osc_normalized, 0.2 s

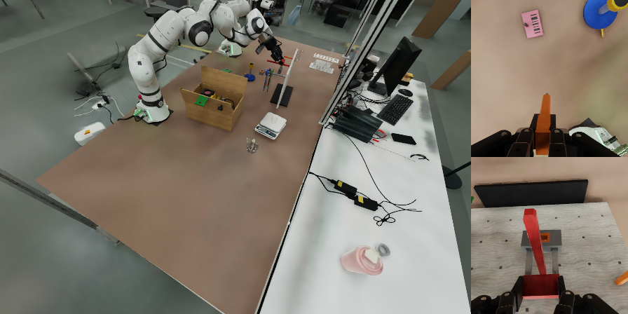R 562 165 234, 73 10 -68, -12 99 1, 45. L 288 440 278, -12 8 -99, -67 -74 2, 15. Camera 847 -1159 868, -23 55 -81, 88 47 7

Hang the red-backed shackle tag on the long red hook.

[-0.003, 0.001, -0.002, 0.000, 0.000, 0.000, 0.89, 0.000, 0.000, 0.000, 0.000, 0.000, 0.000, 1.00]
